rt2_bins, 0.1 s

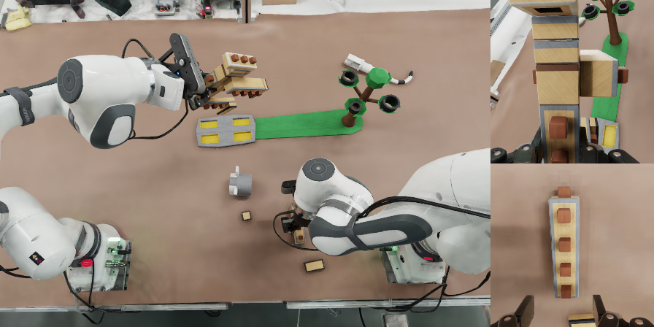R 23 -157 79, -27 -3 -96, 11 -99 0, 59. L 363 112 396, 45 -53 -72, -89 -32 -33, 31. Camera -94 18 1032, 35 1 -94, -1 -100 -1

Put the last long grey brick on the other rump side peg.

0 126 128 122 128 128 128 79 128 128 128 128 128 128 254
